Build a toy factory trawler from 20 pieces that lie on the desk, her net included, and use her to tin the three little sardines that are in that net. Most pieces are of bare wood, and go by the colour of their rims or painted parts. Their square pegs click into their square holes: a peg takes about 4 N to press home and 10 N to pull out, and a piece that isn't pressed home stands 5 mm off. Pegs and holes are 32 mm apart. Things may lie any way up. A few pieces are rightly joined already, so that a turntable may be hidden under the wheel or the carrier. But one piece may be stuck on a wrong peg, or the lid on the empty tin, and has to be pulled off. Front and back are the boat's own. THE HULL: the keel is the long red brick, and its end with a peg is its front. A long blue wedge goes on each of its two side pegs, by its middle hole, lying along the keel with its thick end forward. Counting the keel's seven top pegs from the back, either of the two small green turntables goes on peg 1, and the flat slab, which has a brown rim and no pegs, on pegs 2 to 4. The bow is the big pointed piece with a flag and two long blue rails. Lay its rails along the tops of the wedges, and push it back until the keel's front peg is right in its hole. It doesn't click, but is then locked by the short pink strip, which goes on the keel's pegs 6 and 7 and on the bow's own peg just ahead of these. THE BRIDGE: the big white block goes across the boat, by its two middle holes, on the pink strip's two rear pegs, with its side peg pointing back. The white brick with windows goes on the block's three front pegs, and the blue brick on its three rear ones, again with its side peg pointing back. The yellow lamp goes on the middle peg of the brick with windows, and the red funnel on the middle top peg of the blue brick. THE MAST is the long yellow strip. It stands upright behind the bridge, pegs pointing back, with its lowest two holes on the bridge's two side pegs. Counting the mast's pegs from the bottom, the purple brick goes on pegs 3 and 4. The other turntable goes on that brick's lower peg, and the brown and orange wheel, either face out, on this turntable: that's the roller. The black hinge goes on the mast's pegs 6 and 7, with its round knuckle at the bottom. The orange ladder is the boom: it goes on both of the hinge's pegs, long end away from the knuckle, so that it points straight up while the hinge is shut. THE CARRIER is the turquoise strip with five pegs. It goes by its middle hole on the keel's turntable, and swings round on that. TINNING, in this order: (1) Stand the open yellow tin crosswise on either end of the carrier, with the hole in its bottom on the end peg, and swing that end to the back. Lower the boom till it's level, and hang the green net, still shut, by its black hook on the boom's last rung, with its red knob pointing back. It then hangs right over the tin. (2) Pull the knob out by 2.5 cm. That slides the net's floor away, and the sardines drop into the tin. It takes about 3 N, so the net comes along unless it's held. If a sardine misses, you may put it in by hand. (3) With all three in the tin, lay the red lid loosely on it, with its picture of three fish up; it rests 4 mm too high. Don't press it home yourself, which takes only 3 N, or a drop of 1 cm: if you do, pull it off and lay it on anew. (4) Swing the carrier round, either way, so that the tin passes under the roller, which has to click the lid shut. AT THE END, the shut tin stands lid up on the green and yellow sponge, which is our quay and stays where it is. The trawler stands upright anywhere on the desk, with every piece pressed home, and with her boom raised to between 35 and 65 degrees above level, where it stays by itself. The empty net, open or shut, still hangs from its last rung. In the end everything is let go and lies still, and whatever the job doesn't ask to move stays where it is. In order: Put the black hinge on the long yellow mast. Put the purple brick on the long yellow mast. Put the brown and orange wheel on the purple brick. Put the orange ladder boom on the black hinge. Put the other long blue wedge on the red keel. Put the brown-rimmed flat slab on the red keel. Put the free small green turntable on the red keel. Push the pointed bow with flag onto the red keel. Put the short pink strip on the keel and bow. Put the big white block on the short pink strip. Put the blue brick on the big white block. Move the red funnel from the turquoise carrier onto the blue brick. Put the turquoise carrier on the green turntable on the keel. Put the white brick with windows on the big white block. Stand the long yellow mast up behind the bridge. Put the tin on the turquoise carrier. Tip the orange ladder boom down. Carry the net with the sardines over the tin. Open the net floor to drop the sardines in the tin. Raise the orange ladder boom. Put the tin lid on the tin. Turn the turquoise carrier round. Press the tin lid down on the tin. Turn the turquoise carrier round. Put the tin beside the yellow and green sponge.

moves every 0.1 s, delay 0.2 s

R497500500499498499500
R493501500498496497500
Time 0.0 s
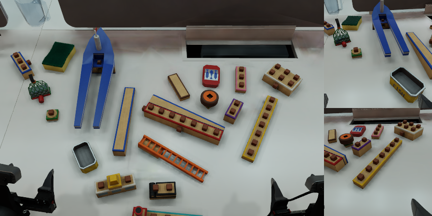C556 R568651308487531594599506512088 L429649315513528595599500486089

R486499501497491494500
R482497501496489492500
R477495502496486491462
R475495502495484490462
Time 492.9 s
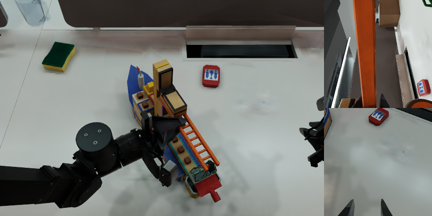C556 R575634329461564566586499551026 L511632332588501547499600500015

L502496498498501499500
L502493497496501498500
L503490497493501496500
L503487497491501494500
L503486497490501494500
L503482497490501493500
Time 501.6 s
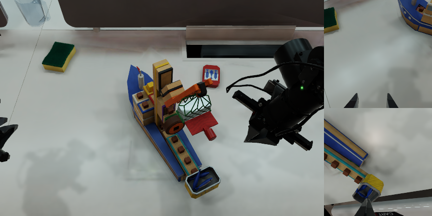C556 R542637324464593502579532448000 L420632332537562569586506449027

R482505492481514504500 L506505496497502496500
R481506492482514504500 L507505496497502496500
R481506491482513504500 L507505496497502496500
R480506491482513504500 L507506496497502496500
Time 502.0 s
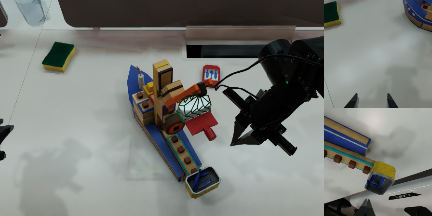C556 R535639322457589488567523430000 L418633332536563569587505450027

R480508491482513504500 L507505496497502496500
R479509491483512503500 L506505496497502496500
R487506494489508502500 L506506496497502496500
R490507495492506501500 L507505496497502496500
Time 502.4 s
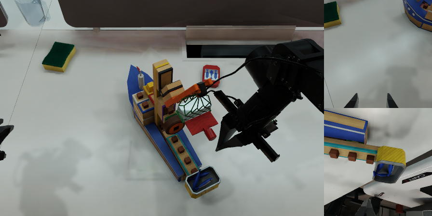C556 R526642320448582477553510416000 L418633332536563569587505450027

R490509495493505501500 L507505496497502496500
R489510494493504501500 L507506496497502496500
R491508495494503501500 L506505496497502496500
R494507495496502500500 L506505496497502496500
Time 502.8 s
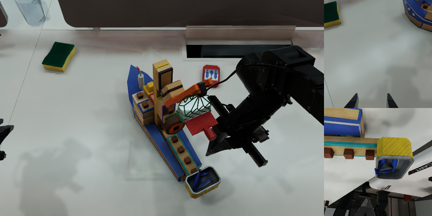C556 R522644319444579474547505412000 L418633332536563569587505450027

R495507495497501499500 L507505496497502496500
R496508495 L507505496497502496500
R496507495 L507505496497502496500
R500504496 L506506496497502496500
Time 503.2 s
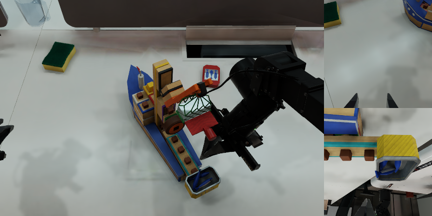C556 R520646318443578473546503411000 L418633332536563569587505450027

R503500498500500499500 L506505496497502496500
R503500498 L506505496497501497500
R503500498 L505505496497501497500
R502500497 L504505496497501498500
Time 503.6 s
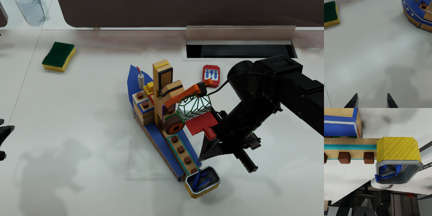C556 R520647318443578474546503411000 L418633331537563568586504450027

R502500497 L504505496497501498500
R502500498 L504504497498501498500
R502501498 L503504497498501498500
R502501498 L503504497498501498500
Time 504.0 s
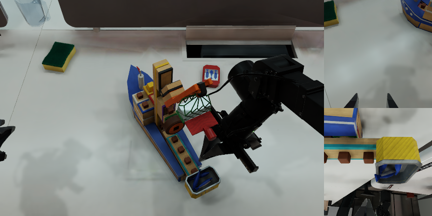C556 R520647318443578474546503411000 L419633331537563568586504449027

R502500498 L504504497498501498500
R502501497 L504504497498501498500
R502501498 L503504497498501498500
R502501498 L503504497498501498500
R502500498 L504504497498501498500
R502500498 L504504497498501498500
R501500498 L503504497498501498500
R501500498 L503505497497501498500
R502500498 L504505497497501498500
R502500498 L504505497498501498500
R502500498 L503504498498501498500
R501500498 L503504498498501498500
R501500498 L503504498498501498500
R501500498 L503503498
R502500498 L503503498
R501500498 L503503498
R501500498 L503502498
R501501498 L503502498
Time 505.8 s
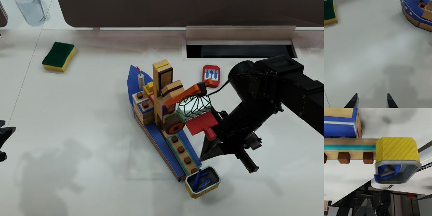C556 R520647318444578474546503411000 L419634331537564567586503449027

R498505497 L503502498
R496509497 L503502498
R495512497 L503502498
R495514497 L503502498
R497513498 L502501499
R499511500
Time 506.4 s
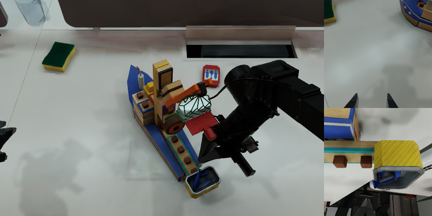C556 R519650316444578473546503411000 L419634331538564567586502449027

R502507499
R503505496
R504503495
R503501495
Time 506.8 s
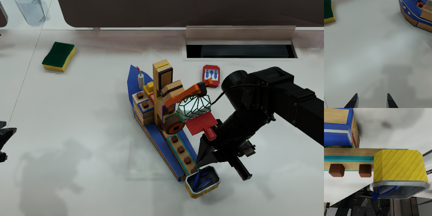C556 R518653316444578473546503411000 L419634331538564567586502449027

R503501495
R504501495
R503503496
R503504498
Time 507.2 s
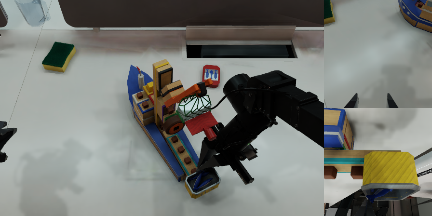C556 R519653314444578473546503411000 L420634331539564566586501449027

R503505498
R503505497
R504504497
R504503497
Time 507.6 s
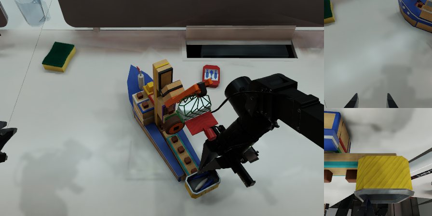C556 R520654313444578473546502411000 L420634331539564566586501449027

R505502496
R505502496
R503497498
R502492500
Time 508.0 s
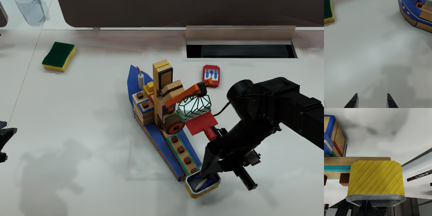C556 R521655312444578473546502411000 L420634331539564566586501449027

R503488502
R505486502
R506488501
R505489500
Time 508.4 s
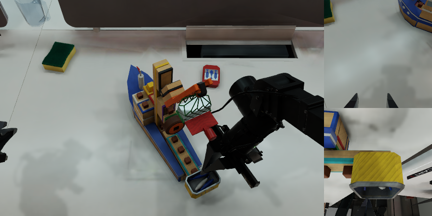C556 R521652313444578474546503411000 L420634331539564566586501449027

R504494499
R502498499
R502500499
hold
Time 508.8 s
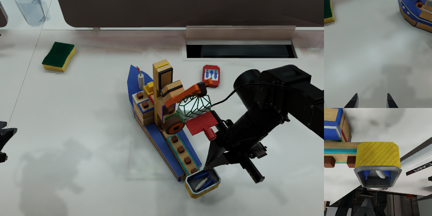C556 R522649313444578474546503411000 L420634331539564566586501449027

hold
R505494502
R508488504
R511489512504497497500
R513493519508495494500
R512498526511492491540
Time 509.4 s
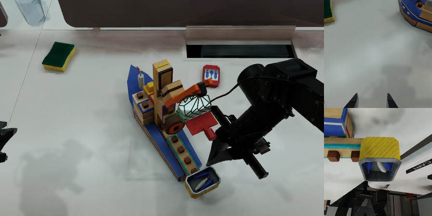C556 R524645315444579475546504411000 L420634331539564566586501449027

R511501529513491489540
R510504529514490488540
R508505529515489488540
R507507530515489488530
